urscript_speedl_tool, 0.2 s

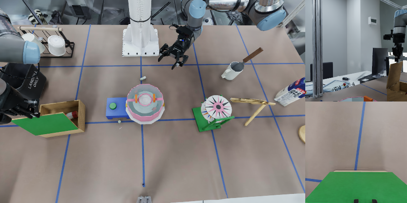R -440 563 191, 1 100 -7, -99 0 -17, 23. L 89 573 465, -58 0 -81, -81 0 58, 76. Camera 823, 4 91 42, 100 -4 0

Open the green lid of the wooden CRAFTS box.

speedl(in_tool([0.043, 0.002, -0.002, 0.02, -0.25, 0.00]), a=5) # right
rq_move(255) # right
speedl(in_tool([0.000, 0.000, 0.000, 0.00, 0.00, 0.00]), a=5) # left
rq_move(33) # left
